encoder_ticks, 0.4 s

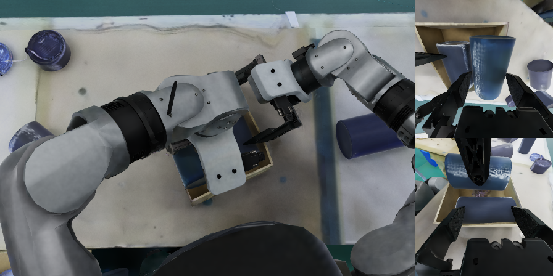R joints -38 -56 40 18 35 -9 70, 252 -98 74, -4 85 -52, 100 5 0, 82. L joints -117 18 -108 9 -15 -10 -71, 232 -20 100, 3 17 -99, -2 99 17, 60. Camera 98 9 717, 21 -8 -97, -35 -94 0
1617,1409,2509,2248,2441,1950,2843,82,717,2248,817,2147,1878,1934,1242,60

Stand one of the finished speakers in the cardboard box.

1617,1409,2509,2248,2441,1950,2843,82,698,2261,834,2151,1861,1915,1226,48
